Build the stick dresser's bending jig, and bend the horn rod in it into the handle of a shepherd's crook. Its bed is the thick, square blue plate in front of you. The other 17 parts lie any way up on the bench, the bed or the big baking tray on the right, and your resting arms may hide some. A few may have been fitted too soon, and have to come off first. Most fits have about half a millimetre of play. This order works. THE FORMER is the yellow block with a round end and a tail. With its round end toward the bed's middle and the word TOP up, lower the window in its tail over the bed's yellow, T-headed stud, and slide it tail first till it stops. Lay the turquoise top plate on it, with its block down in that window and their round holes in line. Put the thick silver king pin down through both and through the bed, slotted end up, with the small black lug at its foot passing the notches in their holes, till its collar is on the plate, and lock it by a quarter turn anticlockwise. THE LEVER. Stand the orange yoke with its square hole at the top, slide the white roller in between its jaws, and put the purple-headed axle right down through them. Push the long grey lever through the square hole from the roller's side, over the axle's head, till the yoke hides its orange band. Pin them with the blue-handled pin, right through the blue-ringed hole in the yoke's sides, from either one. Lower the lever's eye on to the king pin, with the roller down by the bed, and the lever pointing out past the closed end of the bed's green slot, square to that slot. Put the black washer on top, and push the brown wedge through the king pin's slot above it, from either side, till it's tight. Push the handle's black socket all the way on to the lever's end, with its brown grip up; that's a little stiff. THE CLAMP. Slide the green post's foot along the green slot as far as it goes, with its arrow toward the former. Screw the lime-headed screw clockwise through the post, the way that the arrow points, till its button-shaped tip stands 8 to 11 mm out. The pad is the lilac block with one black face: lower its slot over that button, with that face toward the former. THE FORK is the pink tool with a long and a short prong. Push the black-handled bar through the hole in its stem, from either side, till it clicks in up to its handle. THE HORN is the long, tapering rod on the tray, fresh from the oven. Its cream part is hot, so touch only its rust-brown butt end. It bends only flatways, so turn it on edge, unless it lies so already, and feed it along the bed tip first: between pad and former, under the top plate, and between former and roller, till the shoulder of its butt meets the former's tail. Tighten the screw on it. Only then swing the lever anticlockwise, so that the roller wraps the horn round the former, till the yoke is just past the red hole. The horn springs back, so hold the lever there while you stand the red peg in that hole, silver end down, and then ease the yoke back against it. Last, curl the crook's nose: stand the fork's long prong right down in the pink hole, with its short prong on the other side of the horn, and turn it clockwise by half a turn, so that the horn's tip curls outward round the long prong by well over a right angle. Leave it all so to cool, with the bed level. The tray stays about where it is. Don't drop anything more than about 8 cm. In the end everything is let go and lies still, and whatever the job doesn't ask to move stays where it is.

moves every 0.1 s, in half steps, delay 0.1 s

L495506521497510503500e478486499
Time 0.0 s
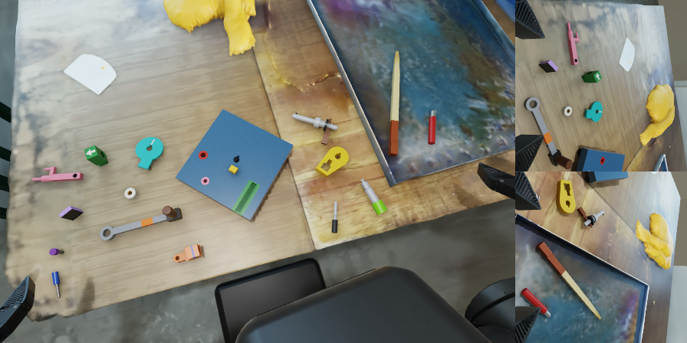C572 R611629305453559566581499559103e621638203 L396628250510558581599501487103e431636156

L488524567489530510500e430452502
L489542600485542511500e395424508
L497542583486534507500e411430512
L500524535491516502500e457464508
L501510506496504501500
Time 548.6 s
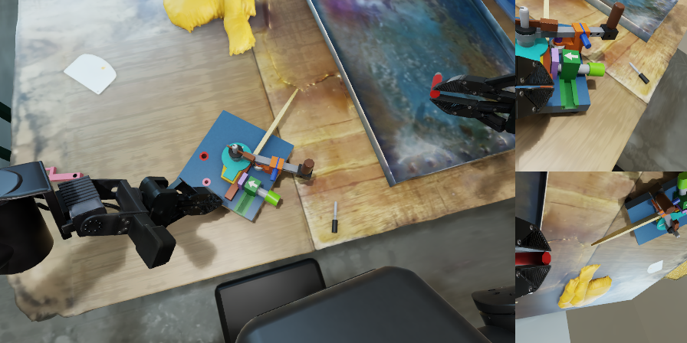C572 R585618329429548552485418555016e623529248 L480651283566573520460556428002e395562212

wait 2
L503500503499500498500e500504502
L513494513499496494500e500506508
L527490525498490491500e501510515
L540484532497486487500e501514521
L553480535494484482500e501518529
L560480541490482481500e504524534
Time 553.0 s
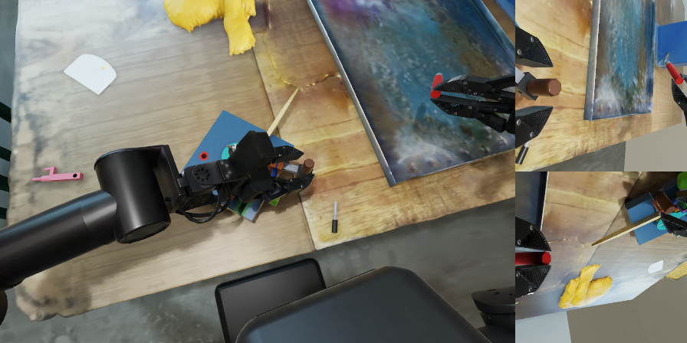C572 R585618329429548552485418555016e623528247 L528644300580551532537500407047e404599236

L503506503
L503506503
L504504501
L504502501
L504504501
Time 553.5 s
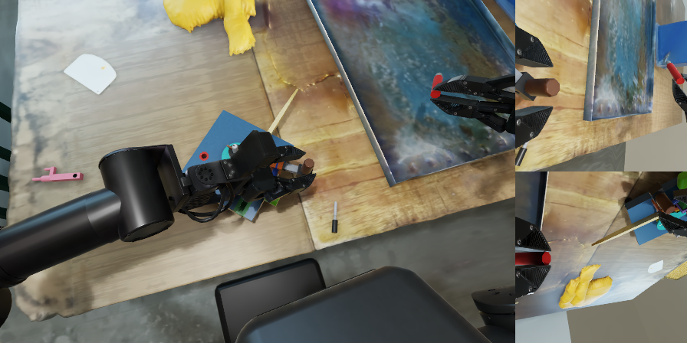C572 R585618329429548552485418555016e623528247 L529645300580551532537500407047e404600237

L503504503
L503506503
L503504503
L504504501
L504504501
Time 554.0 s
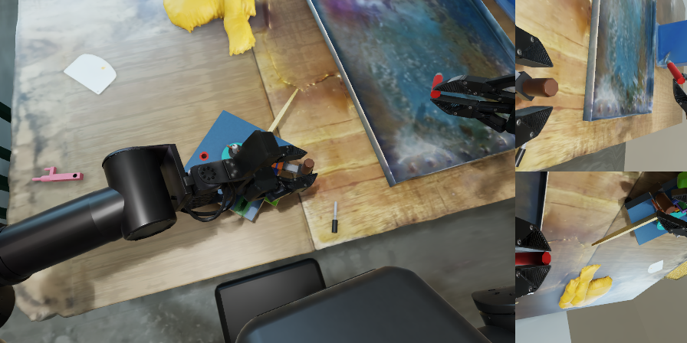C572 R585618329429548552485418555016e623528247 L529645301580551532537500407047e405600237

L502504500
hold
hold
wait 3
L500500500500502500460
L500500500498502500460
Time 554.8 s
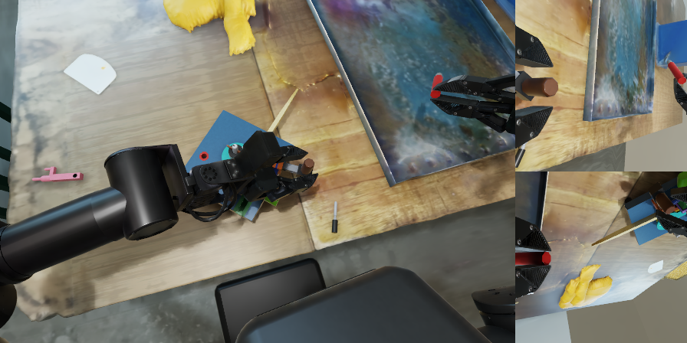C572 R585618329429548552485418555016e623528247 L530646301580551532537500407038e405601238

L500500500498500500462
L500500500500500500479
L500500500500500500479
L500500500500500500478
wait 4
L504500511
L505500524
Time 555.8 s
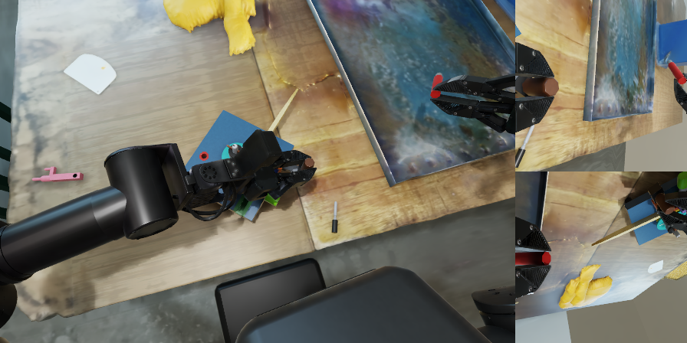C572 R585618329429548552485418555016e623528247 L530646301580551531537499407022e406601238

L505498530
L503500521
L503500521
L502500527
L503500531
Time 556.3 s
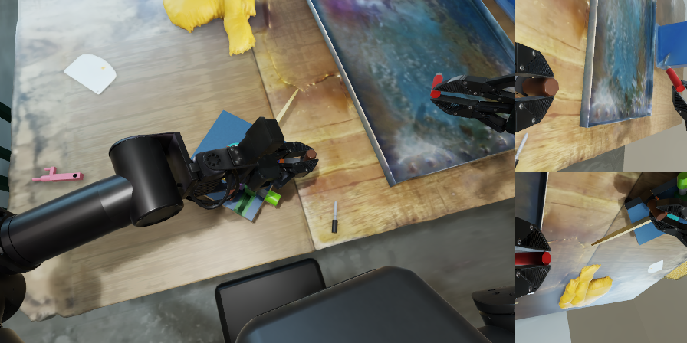C572 R585618329429548552485418555016e623528247 L531645307580551531537499407022e408601241

L501500521
L499500522
L498500528
L498500534
L496500536
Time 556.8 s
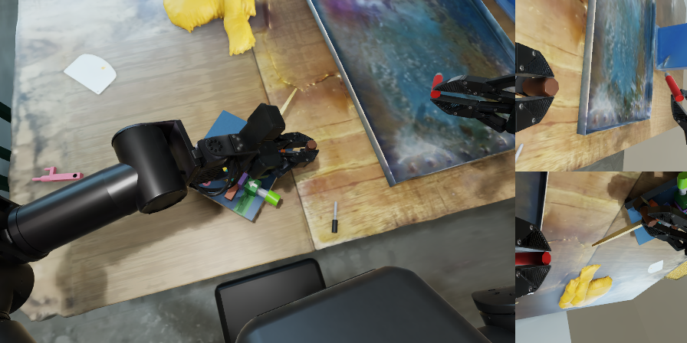C572 R585618329429548552485418555016e623528247 L532646312580551531536499407022e410601244

L496500536
L493500537
L494500525
L492500527
L491500531
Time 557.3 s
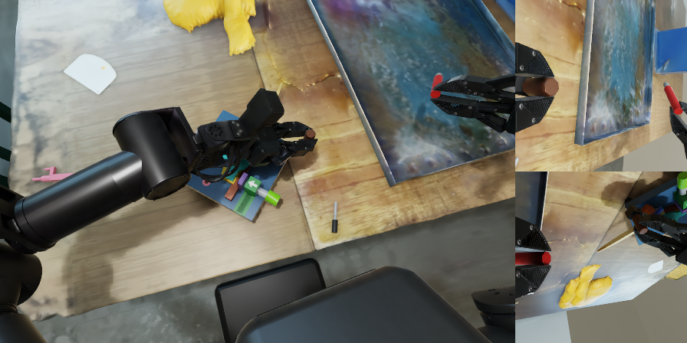C572 R585618329429548552485418555016e623528247 L531646318581551530536498407022e412600247

L489500539
L492500527
L490500526
L487500530
L485500538
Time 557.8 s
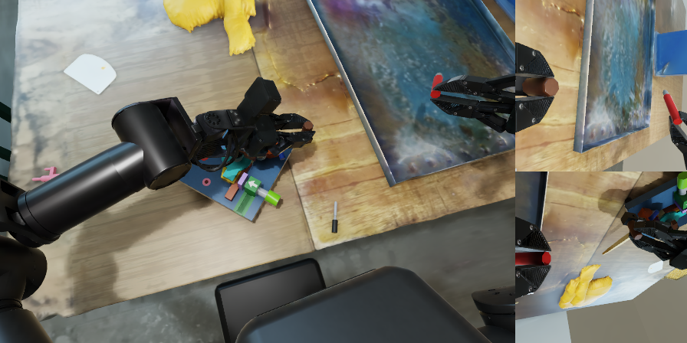C572 R585618329429548552485418555016e623528247 L530645324581551530536498407022e414600249

L487500528
L485500527
L485500529
L481500537
L480500534
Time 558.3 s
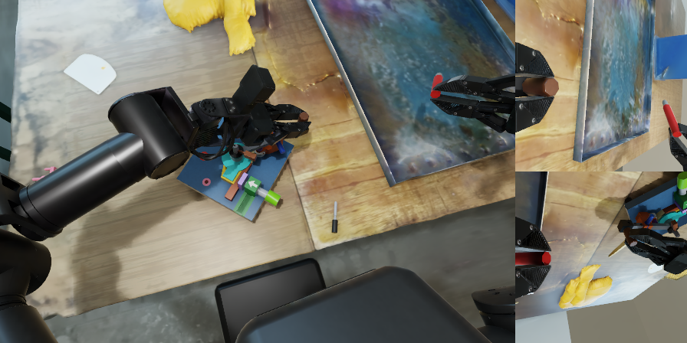C572 R585618329429548552485418555016e623528247 L528645329581551530536498407022e416600250

L478500534
L478500534
L484502525
L482502523
L480502526
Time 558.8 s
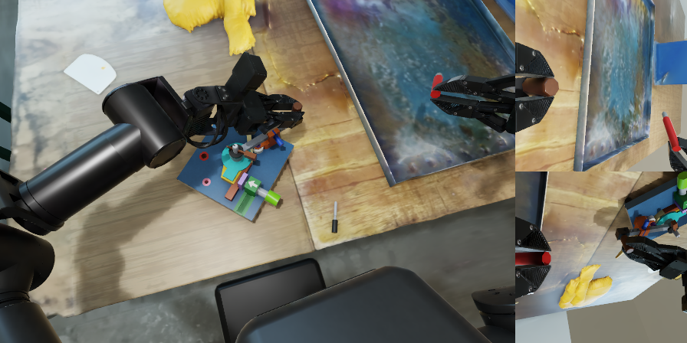C572 R585618329429548552485418555016e623528247 L525645335581551530536498407022e417599251

L474502531
L480502522
L481502520
L478502524
L471502528
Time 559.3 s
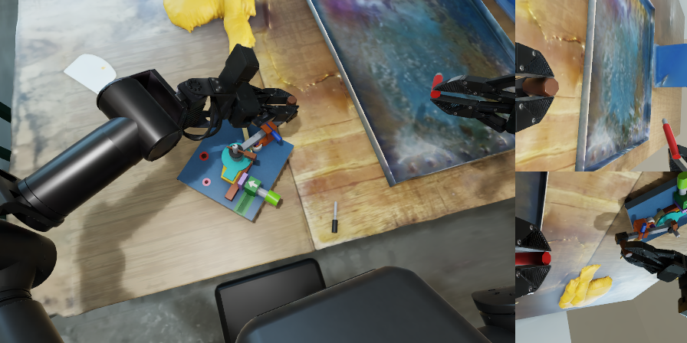C572 R585618329429548552485418555016e623528247 L521645339581551530536499407022e417599252

L471502528
L469502528
L469504526
L477504517
L478504515
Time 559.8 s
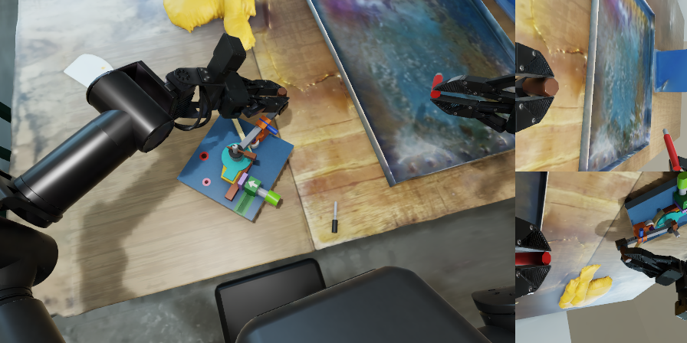C572 R585618329429548552485418555016e623528247 L516645344581551531536499407022e418598253

L473502518
L466504523
L466504521
L467504519
L465504519
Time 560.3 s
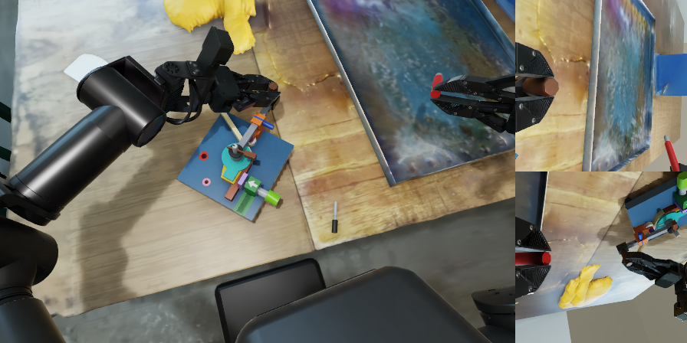C572 R585618329429548552485418555016e623528247 L510645348581550531536499407022e418598253

L465504517
L464504514
L461504516
L473504512
L473504508
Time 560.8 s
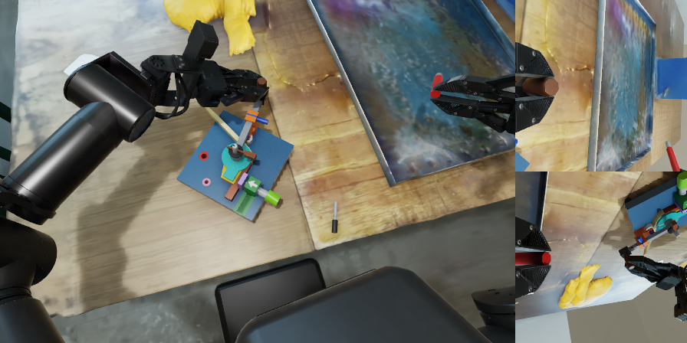C572 R585618329429548552485418555016e623528247 L504645351581550531536499407022e418598253

L470504507
L461504509
L461504509
L461504507
L462504505
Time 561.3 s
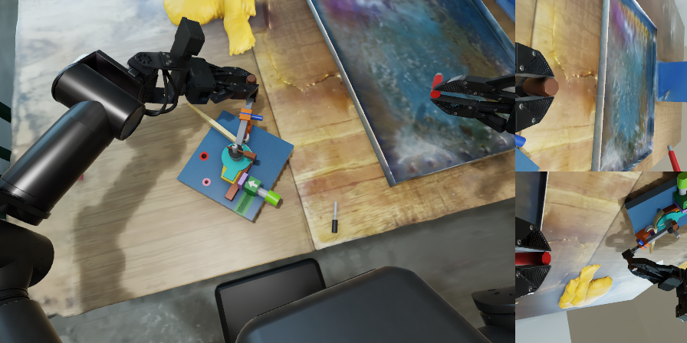C572 R585618329429548552485418555016e623528247 L498645353581550531536499407022e417597252

L474504504
L475506502
L471504501
L463504502
L461504499
